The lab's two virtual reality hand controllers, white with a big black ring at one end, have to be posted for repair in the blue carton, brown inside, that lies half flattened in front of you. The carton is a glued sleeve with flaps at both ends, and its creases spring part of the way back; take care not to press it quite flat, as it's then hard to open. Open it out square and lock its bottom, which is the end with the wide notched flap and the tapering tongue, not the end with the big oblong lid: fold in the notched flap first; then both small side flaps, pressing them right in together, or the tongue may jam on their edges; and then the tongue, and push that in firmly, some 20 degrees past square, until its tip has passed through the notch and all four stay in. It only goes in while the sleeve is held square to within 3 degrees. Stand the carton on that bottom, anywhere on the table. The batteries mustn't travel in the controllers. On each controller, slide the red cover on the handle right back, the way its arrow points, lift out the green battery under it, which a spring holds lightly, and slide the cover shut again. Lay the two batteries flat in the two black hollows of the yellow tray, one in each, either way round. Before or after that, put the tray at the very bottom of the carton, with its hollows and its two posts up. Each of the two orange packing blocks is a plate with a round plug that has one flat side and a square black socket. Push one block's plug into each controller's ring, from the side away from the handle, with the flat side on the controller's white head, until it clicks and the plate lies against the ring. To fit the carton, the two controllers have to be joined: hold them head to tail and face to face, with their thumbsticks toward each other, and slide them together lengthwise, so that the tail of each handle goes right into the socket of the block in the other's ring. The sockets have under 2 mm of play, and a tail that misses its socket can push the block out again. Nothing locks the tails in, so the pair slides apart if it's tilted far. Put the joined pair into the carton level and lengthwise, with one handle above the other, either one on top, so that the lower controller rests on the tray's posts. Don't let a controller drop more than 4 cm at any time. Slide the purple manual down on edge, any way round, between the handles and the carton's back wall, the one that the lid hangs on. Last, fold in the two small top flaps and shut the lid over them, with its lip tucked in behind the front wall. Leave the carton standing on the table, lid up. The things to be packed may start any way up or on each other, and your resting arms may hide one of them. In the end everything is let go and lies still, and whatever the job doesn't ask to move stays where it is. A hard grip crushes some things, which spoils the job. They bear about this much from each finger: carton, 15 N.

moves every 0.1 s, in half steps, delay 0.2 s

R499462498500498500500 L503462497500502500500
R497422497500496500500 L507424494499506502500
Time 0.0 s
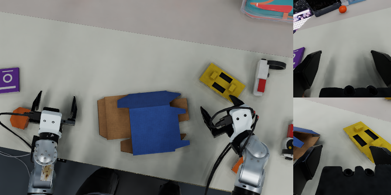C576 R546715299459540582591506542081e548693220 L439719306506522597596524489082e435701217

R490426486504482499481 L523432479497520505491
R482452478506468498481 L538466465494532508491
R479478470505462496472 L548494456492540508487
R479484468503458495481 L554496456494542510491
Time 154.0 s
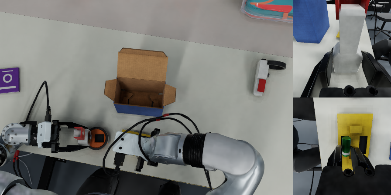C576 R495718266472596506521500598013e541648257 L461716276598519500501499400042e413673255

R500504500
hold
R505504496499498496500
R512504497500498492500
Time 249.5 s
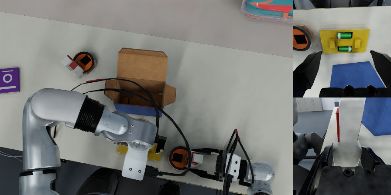C576 R528716261404516521521501598042e558681224 L495708271498600497402498521080e453652282

R500508494 L505496509
R500508494 L503498503
R500508494
R500508494
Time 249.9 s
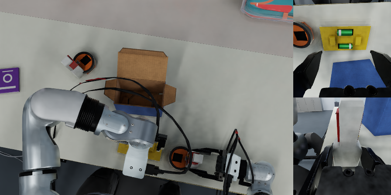C576 R528716261404516521521501598042e558681224 L496708272498600499402498520080e453652282

R500508494
R500508494
R500508494
R500508494 L502520501501498502500
R500508494 L503536503
R500508494 L501544504502498506500
R500508494 L497540503
R500508494 L496534501
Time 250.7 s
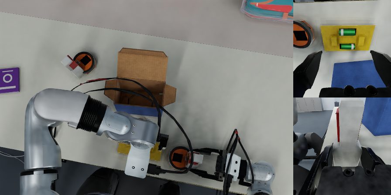C576 R528716261404516521521501598042e558681224 L497712272498600500402498520080e455653282

R500508494 L496528499
R500508494 L497522497
R500508494 L497520497
R500508494 L495520497
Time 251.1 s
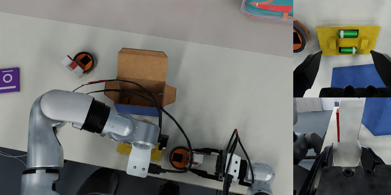C576 R528716261404516521521501598042e558681224 L497715273498600501402497520080e456656282

R500508494 L495522497
R500508494 L495522495
R500508494 L496516495
R500508494 L496510495
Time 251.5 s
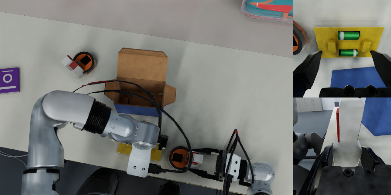C576 R528716261404516521521501598042e558681224 L497718273498600501402497520080e456657282

R500508494 L496508495
R500508494 L496506495
R500508494 L495506495497500503477
R500508494 L496506495497500503477
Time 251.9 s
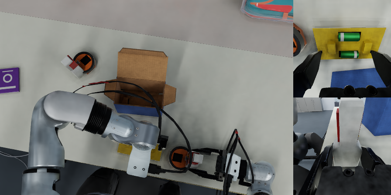C576 R528716261404516521521501598042e558681224 L497719273498600501402497520080e456658282

R500508494 L498506494496498501487
R500508494 L496506495
R500508494 L495506495
R500508494 L495506495
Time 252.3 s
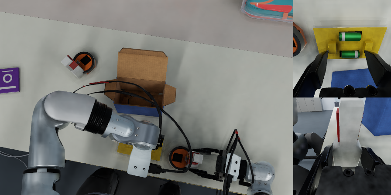C576 R528716261404516521521501598042e558681224 L497719273498600501402497519058e456658282

R500508494 L495506495
R500508494 L495504495
R500508494 L495504495
R500508494 L495504495
R500508494 L495504495
R500508494 L495504497
R500508494 L495506497
R500508494 L495504495
R500508494 L495504495
R500508494 L495504495498500501524
R500508494 L495504497499500502524
R500508494 L495504497499500502514
R500508494 L491506498
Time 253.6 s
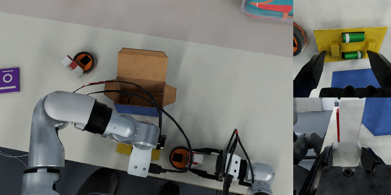C576 R528716261404516521521501598042e558681224 L498719273499600501402498519073e456658282

R500508494 L491506496
R500508494 L491506496
R500508494 L491506498
R500508494 L493480498
R500508494 L493456498
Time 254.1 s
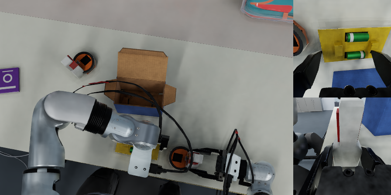C576 R528716261404516521521501598042e558681224 L498719273499600501402499519080e456657282

R500508494 L496434495
R500508494 L504426493
R500508494 L502450493
R500508494 L503476495
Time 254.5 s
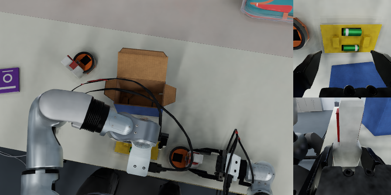C576 R528716261404516521521501598042e558681224 L497712273496600501402496518081e455654282

R500508494 L501492496
R500508494 L502494499
R500508494 L502494499
R500508494 L502494499
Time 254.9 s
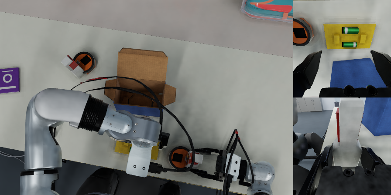C576 R528716261404516521521501598042e558681224 L497708273496600500402497519081e455652282

R500508494 L502494499
R500508494
R500508494
R500508494
R500508494
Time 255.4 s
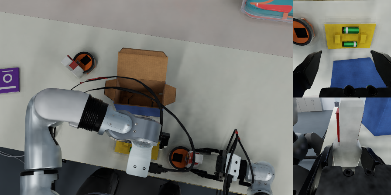C576 R528716261404516521521501598042e558681224 L497707273497600500402497519081e454651282

R500508494 L490518501499500496500
R500508494 L484534502498502492500
R500508494 L480544503499504490500
R500508494 L488530501500504494500
R500508494 L494524500
R500508494 L498526499
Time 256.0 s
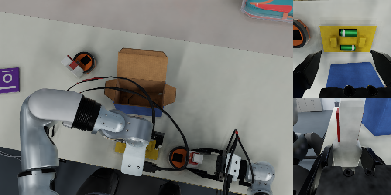C576 R528716261404516521521501598042e558681224 L495712273501600498402501518081e451654282

R500508494 L496528499500502500500
R500508494 L496524501
R500508494 L498520501
R500508494 L498522501
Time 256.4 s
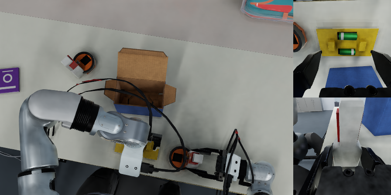C576 R528716261404516521521501598042e558681224 L494715273502600498402503520081e450656282

R500508494 L498524501
R500508494 L498524501
R500508494 L500516500
R500508494 L500510500
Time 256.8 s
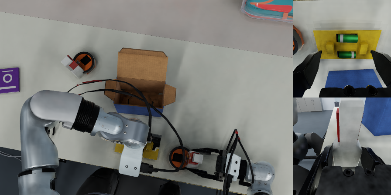C576 R528716261404516521521501598042e558681224 L494718273502600498402503519081e450657282

R500508494 L500508500
R500508494 L500508500
R500508494 L498508499
R500508494 L498504499500502500476
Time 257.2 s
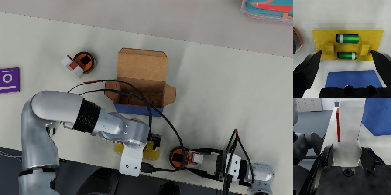C576 R528716261404516521521501598042e558681224 L494719273502600498402503519081e451658282

R500508494 L500502500500502500476
R500508494 L500502500500500500487
R500508494 L500502500500500500487
R500508494 L500500500500500500487
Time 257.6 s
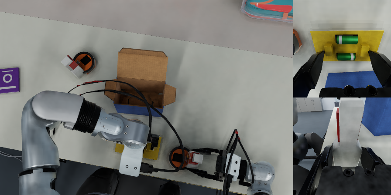C576 R528716261404516521521501598042e558681224 L494720273502600499402502520071e451658282

R500508494
R500508494
R500508494
R500508494
R500508494
R500508494
R500508494
R500508494
R500508494 L498462492
R500508494 L496424487
R500508494 L491392475500498500490
R500508494 L489388468498496501490
R500508494 L488394495496492501490
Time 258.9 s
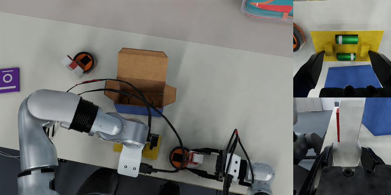C576 R528716261404516521521501598042e558681224 L493712272502600500402502520071e449654282

R500508494 L490400525497490503490
R500508494 L498424554496492501490
R500508494 L504444567496494501490e499466490
R500508494 L506462567e508470492
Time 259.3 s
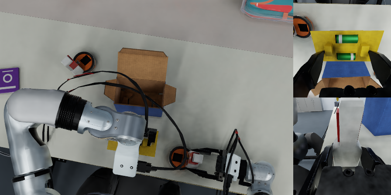C576 R528716261404516521521501598042e558681224 L491695274500600500401500515071e446644280

R500508494 L505472571498494501490
R500508494 L505484569496494501490
R500508494 L506484569
R500508494 L505486546
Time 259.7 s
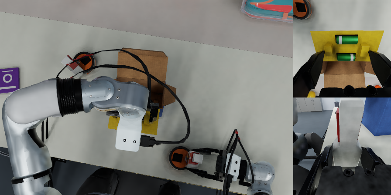C576 R528716261404516521521501598042e558681224 L492689286499600499401499513071e448641279

R500508494 L507488540e520486497
R500508494 L508492535e524482496
R500508494 L506494536499496498490
R500508494 L504494530
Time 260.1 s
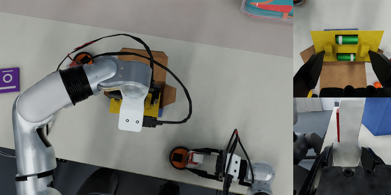C576 R528716261404516521521501598042e558681224 L493689295497600499401497512071e452642280

R500508494 L505490526
R500508494 L503492520
R500508494 L505492517e519488495
R500508494 L507490517e521486492
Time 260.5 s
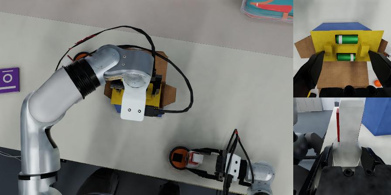C576 R528716261404516521521501598042e558681224 L493689301496600499401497510071e457641280

R500508494 L505490517
R500508494 L504492515
R500508494 L505490509
R500508494 L502490506
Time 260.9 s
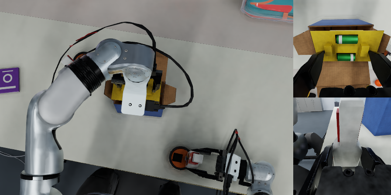C576 R528716261404516521521501598042e558681224 L494690303497600499401497511071e460641279

R500508494 L502490501
R500508494 L502490501
R500508494 L504492501
R500508494 L504492501
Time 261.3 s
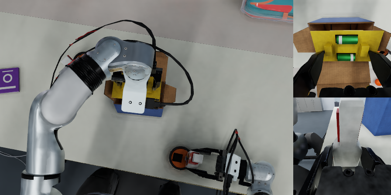C576 R528716261404516521521501598042e558681224 L494689304497600499401497510071e461642279

R500508494 L502492501
R500508494 L502494501
R500508494 L501494502
R500508494 L501496502
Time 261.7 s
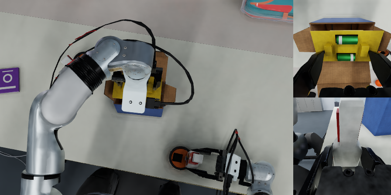C576 R528716261404516521521501598042e558681224 L494689303498600498401498510071e461641279

R500508494
R500508494
R500508494
R500508494 L500504500
R500508494 L502510499
R500508494 L501516498
R500508494 L499522498502500501490
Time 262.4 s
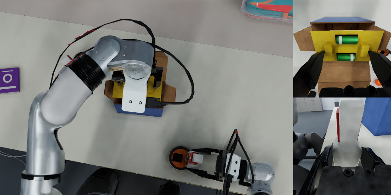C576 R528716261404516521521501598042e558681224 L495689304499600498400500510071e460641279

R500508494 L498524499
R500508494 L498524499e501494498
R500508494 L497526497e503494497
R500508494 L497524497501502502490
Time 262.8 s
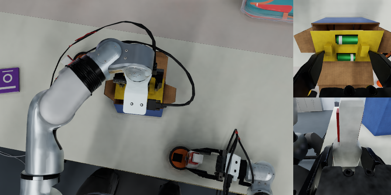C576 R528716261404516521521501598042e558681224 L495691303500600500400500510071e460641279

R500508494 L502524493
R500508494 L501520498
R500508494 L498522499
R500508494 L498522499
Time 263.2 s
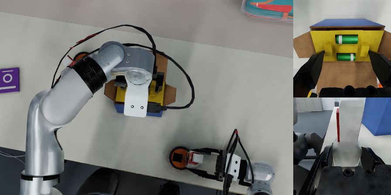C576 R528716261404516521521501598042e558681224 L496694303501600500401501510071e460641279

R500508494 L497518497
R500508494 L496514499
R500508494 L498510499
R500508494 L496510499
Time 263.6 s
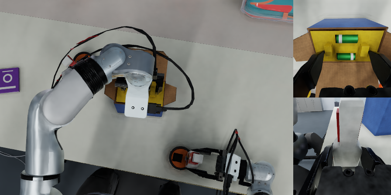C576 R528716261404516521521501598042e558681224 L496696303501600500401501510071e460641279

R500508494 L496508499
R500508494 L496508499
R500508494 L498506499
R500508494 L498504499
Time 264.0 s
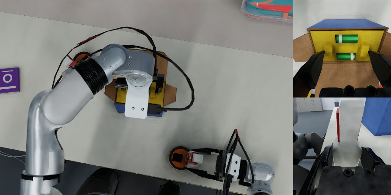C576 R528716261404516521521501598042e558681224 L496696303500600500401500510071e460641279

R500508494
R500508494 L500528500499500498490
R500508494 L502554501
R500508494 L501542502
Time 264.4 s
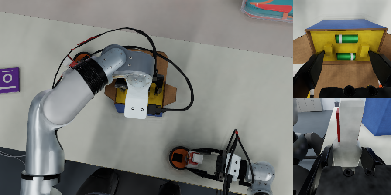C576 R528716261404516521521501598042e558681224 L495697302500600500401500511071e461642280

R500508494 L502538501
R500508494 L502538501
R500508494 L501542502
R500508494 L501526502
